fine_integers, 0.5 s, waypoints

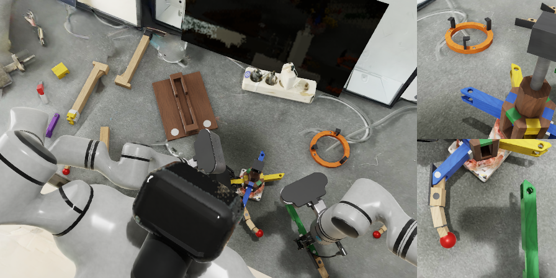R 225 -204 83, -1 -1 -100, 81 -59 0, 12. L 271 12 53, 41 -52 -75, -78 -62 0, 12. Camera 2 -65 1013, 32 19 -93, 51 -86 0
22545,-20405,8264,27964,14302,-159,1188,27060,1246,5350,24152,-11684,9163,1191

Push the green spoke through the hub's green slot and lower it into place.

23270,-17926,7589,26102,17485,-73,0,27059,1276,5348,24166,-11656,9153,0
